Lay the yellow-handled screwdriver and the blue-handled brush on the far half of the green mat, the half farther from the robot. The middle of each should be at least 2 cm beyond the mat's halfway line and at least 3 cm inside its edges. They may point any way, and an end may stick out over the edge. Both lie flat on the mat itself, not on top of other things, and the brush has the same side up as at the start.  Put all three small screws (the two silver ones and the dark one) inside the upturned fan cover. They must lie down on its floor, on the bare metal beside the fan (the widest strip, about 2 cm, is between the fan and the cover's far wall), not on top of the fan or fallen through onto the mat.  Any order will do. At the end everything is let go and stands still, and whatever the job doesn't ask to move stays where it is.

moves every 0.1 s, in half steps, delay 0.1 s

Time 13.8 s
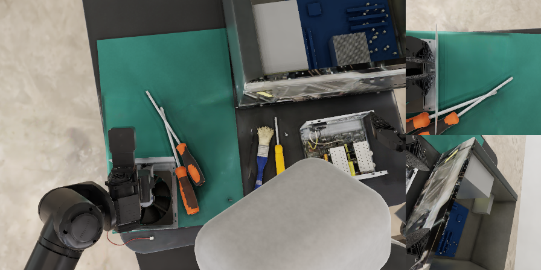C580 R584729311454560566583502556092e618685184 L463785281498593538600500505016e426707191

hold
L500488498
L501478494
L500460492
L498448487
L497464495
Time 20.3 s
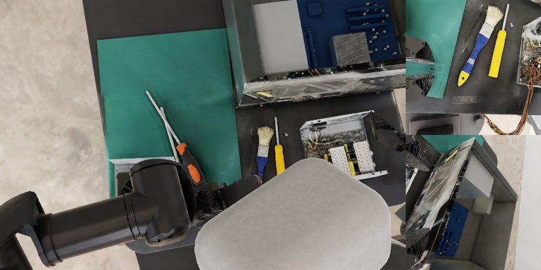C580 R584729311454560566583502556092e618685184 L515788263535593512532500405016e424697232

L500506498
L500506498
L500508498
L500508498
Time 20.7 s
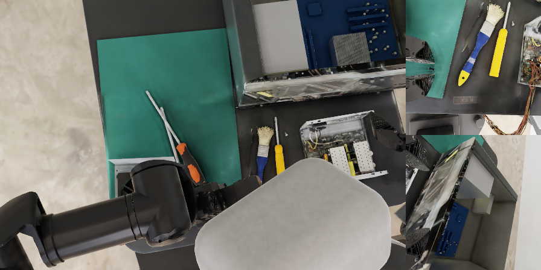C580 R584729311454560566583502556092e618685184 L515790263536593512532500405016e425698232

L500506498
L500506498
L500500500
hold
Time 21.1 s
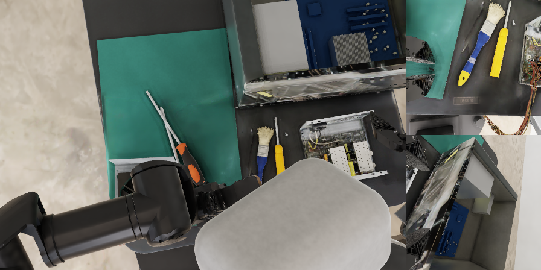C580 R584729311454560566583502556092e618685184 L515790263536593512532500405016e425698232

L500498500
L498498500
hold
L498498500500500500484
L498498500500500500484
L498498500500500500490
hold
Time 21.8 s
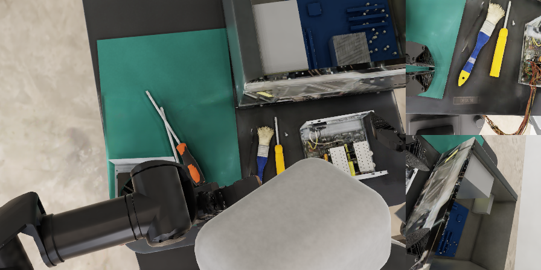C580 R584729311454560566583502556092e618685184 L515790263536593512532500405004e425698232

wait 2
L496490499
L494478497
L488458498
L484444499
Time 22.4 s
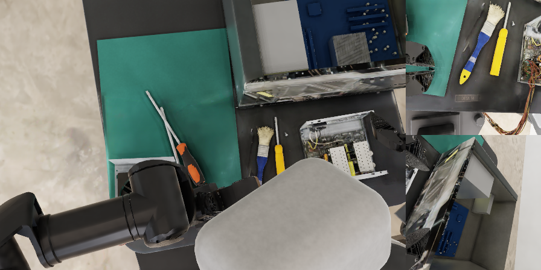C580 R584729311454560566583502556092e618685184 L514787262536593511532499405004e423697232

L489462504
L497486506
hold
hold
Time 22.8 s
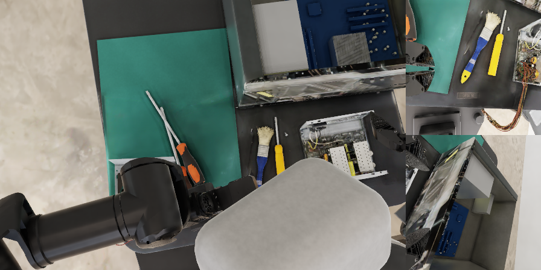C580 R584729311454560566583502556092e618685184 L512781262536593512532500405004e421695231

hold
L489482506500492502496
L477464514500482502496
L473460525500472502496
L470466529500466502496
L470474531500462502496e496506481
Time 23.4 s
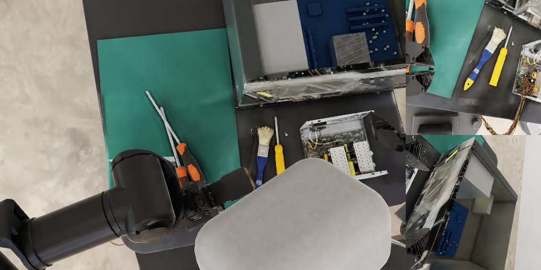C580 R584729311454560566583502556092e618685184 L507775264532594516545500411004e421696228

L466478530500460502496e490494490
L457484533500462502496
L458488531500462502496
L457494524498462502496
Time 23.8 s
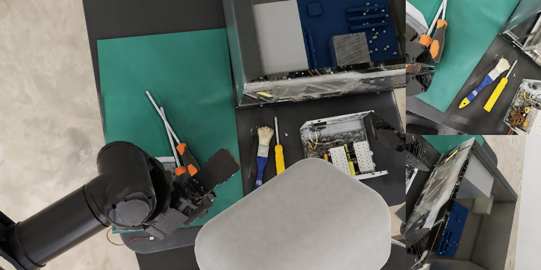C580 R584729311454560566583502556092e618685184 L500770270525594523567500426004e419696224

L457498522498462500496
L455502522500462500496
L454504518500462500496
L454508516500462500496
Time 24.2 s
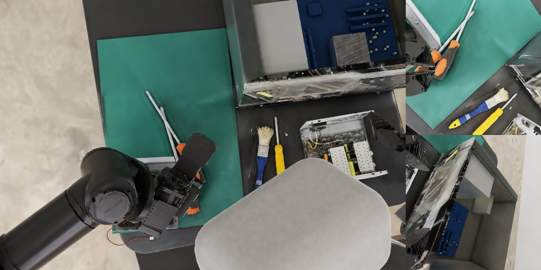C580 R584729311454560566583502556092e618685184 L492769274518594529584500446004e416696218

L454510516500462500496
L457512512500462500496
L457514510500462498496
L458516508502462498496
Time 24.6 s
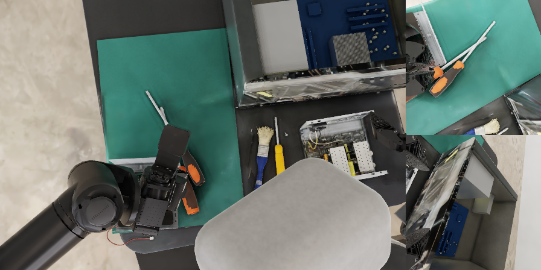C580 R584729311454560566583502556092e618685184 L484771278510594533595500470004e414695212

L454518507502462500496
L460518505502464500496
L462518505502466500496
L476514499500478500496
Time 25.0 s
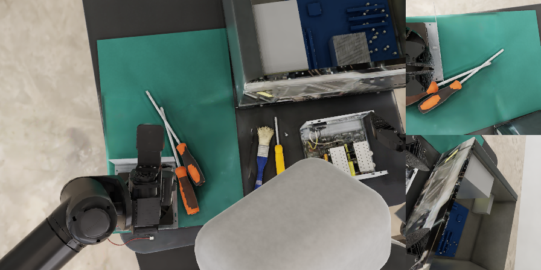C580 R584729311454560566583502556092e618685184 L475773280501593537600500496004e413695205

L480516498500490500496
L481516503
L481516503500496500496
L485512503
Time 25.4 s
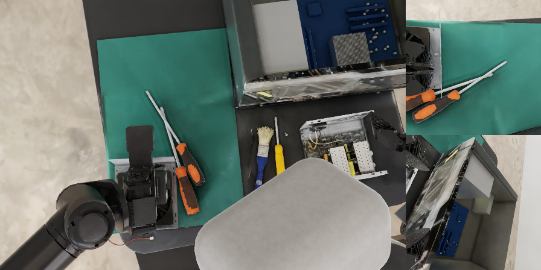C580 R584729311454560566583502556092e618685184 L472776280499593537600500503004e413695203

L488510500
L487510502
L487510502500496502496e503506493
L487510502e503506493
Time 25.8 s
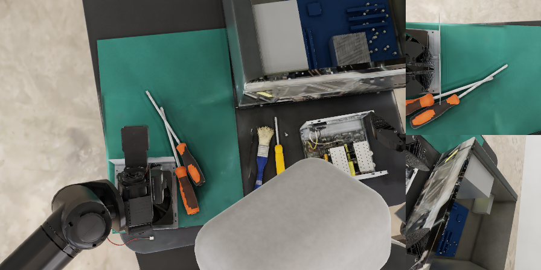C580 R584729311454560566583502556092e618685184 L469778280499593537600500504004e413695202

L494508501
L498506502
hold
hold
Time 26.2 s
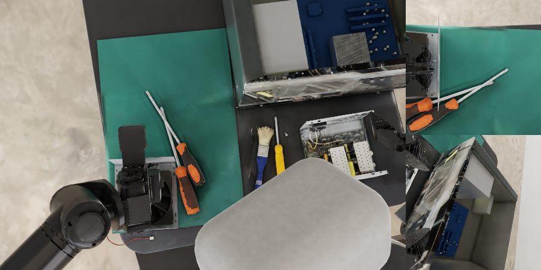C580 R584729311454560566583502556092e618685184 L468779281498593537600500505004e413695201

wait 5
L500508500
L502518502
L502524500500500498496
L502524500
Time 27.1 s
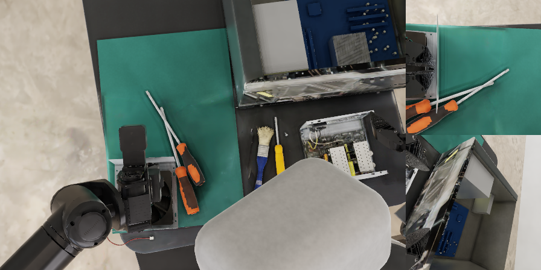C580 R584729311454560566583502556092e618685184 L468781281498593538600500505004e414696202

L498518500
L500514500
L502506500500500500514
L502502498500500500512
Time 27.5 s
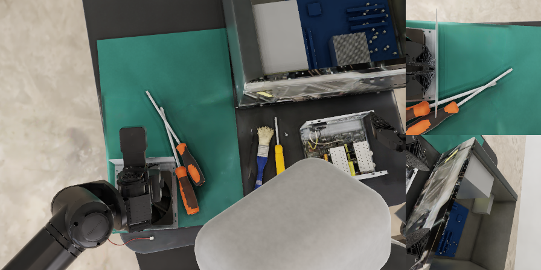C580 R584729311454560566583502556092e618685184 L468784281498593538600500505005e415697201

L500500500500500500510
hold
hold
hold
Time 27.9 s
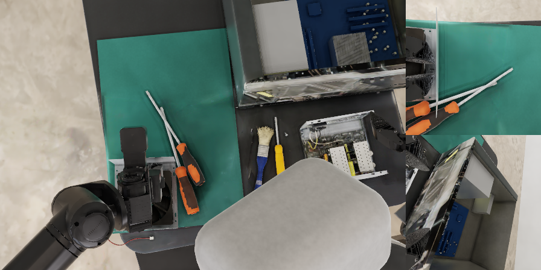C580 R584729311454560566583502556092e618685184 L468785281498593538600500505015e415697201

hold
L500488498
L501476496
L499456494
L498446491
L497462495
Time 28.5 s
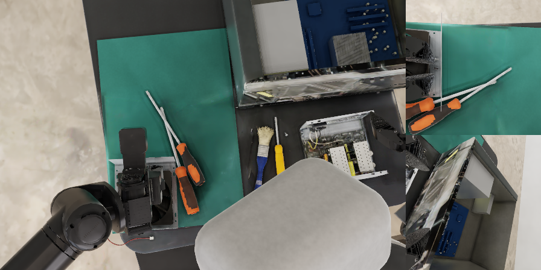C580 R584729311454560566583502556092e618685184 L469779279498593537600500505015e413695201

L498486502
hold
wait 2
L519480496
L538460491498504500500
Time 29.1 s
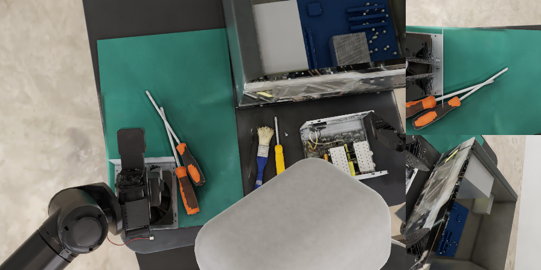C580 R584729311454560566583502556092e618685184 L469776279498593537600500505015e413694201

L565460492496508497500
L568470497496508499500
L576480494496510497500
L578484497496510497500
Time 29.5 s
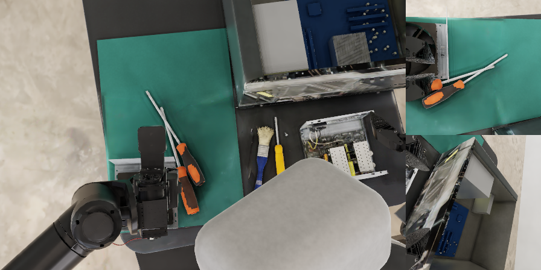C580 R584729311454560566583502556092e618685184 L479769277499594534600501501015e416698205

L576490496496508499506
L576492496496508499506
L576496494494508499507
L576500496494508499500
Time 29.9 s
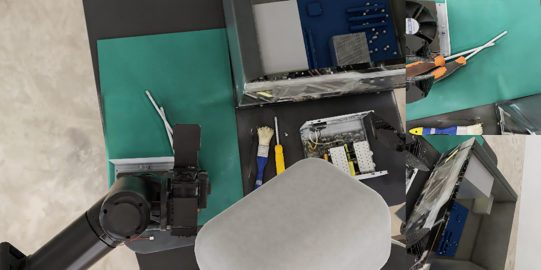C580 R584729311454560566583502556092e618685184 L493767276501595531600501496020e424705213

L576504498494508499505e528502566
L574508498494506499500
L569510499496506501500
L570514497496506501500e532486577
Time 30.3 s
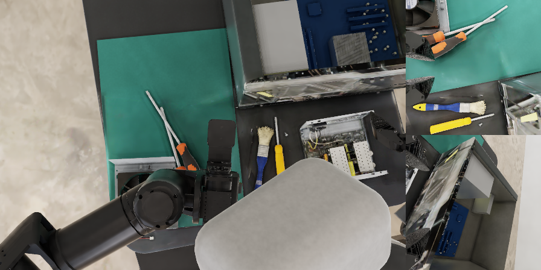C580 R584729311454560566583502556092e618685184 L508768276503596527600499492025e431707225

L569516499496508501500
L567520499496508501500
L541512500
L535516500496502501500e523488539
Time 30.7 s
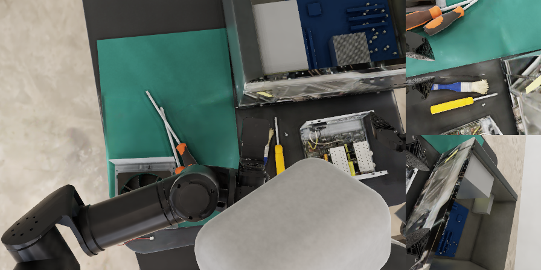C580 R584729311454560566583502556092e618685184 L521771275503597525599500488026e439706236

L536522501e526486544
L538520503498504502500
L522512500
L514514503
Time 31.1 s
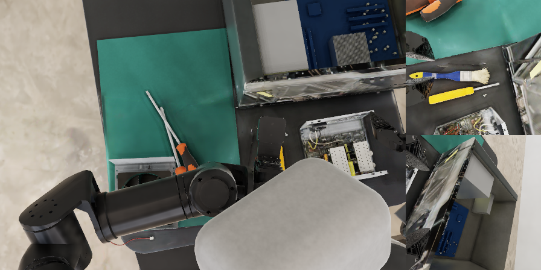C580 R584729311454560566583502556092e618685184 L528775276503597522599500487026e444705242

L512518502e508486524
L510520500e507482528
L506514503
L506512501
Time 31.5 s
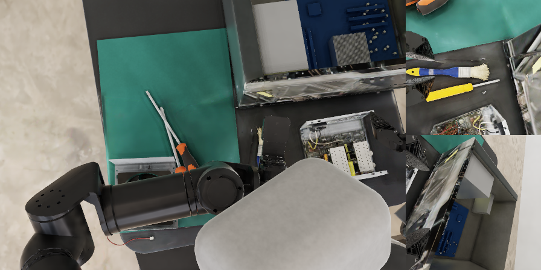C580 R584729311454560566583502556092e618685184 L530778276503598522599500486026e446703245

L508510501
L508510501e506486520
L508512500498500500500e506484522
L504510503
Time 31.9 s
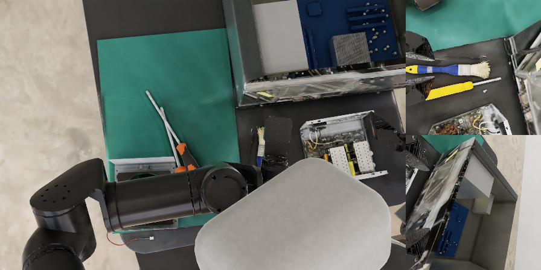C580 R584729311454560566583502556092e618685184 L531780276503598521599499486026e447702247

L502506502
hold
Le502494509
Le502494509
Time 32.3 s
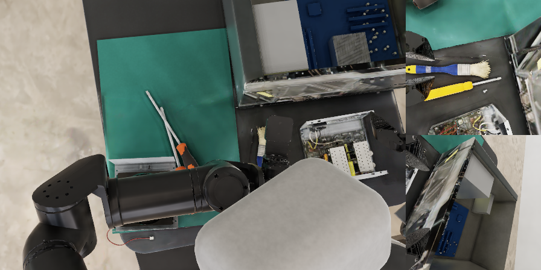C580 R584729311454560566583502556092e618685184 L531781277503598521599500486026e447701248

hold
hold
hold
L504516501
L504530503
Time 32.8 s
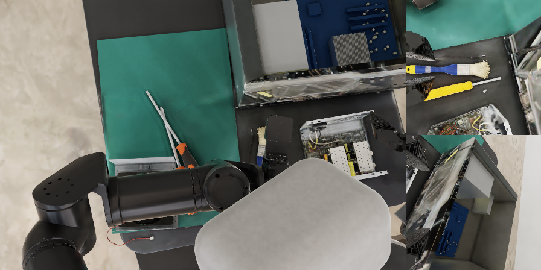C580 R584729311454560566583502556092e618685184 L532781277503598521599500486026e447701249

L499540504
L499542504498500502500
L500532502
L498522502
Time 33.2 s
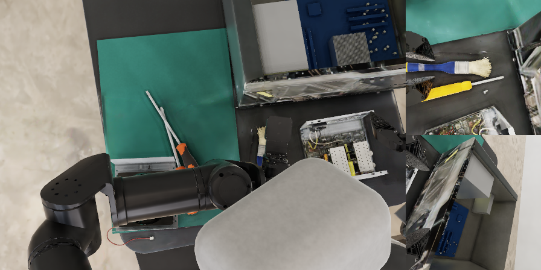C580 R584729311454560566583502556092e618685184 L532788278504598521599499486026e449702249

L498510500500502502474
L498506500500502502474
L498502500500500500482
L496502499500500500489
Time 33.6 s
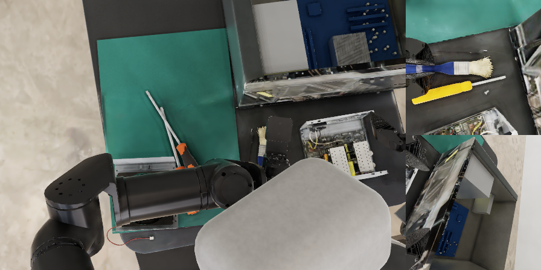C580 R584729311454560566583502556092e618685184 L533790278503598520599500486012e450702249

L496502499500500500489
L496502501500500502489
L492486499
L488468498
L488438498
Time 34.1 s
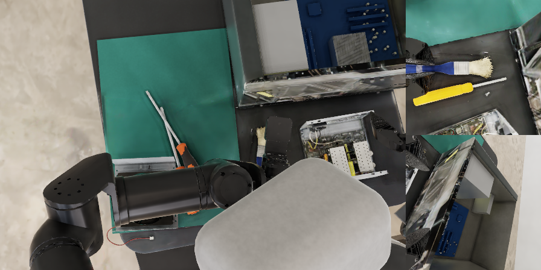C580 R584729311454560566583502556092e618685184 L531788277502598520599501486012e450701249

L484418499
L491444502
L499480504
hold
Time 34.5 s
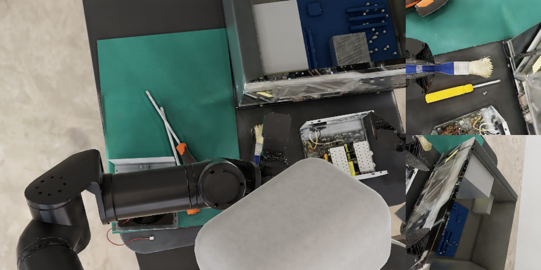C580 R584729311454560566583502556092e618685184 L529777277503598520599500485012e445699250

Le497492506
L481478504500496498490
L464456509502494498490e461476501
L447456522502490500490
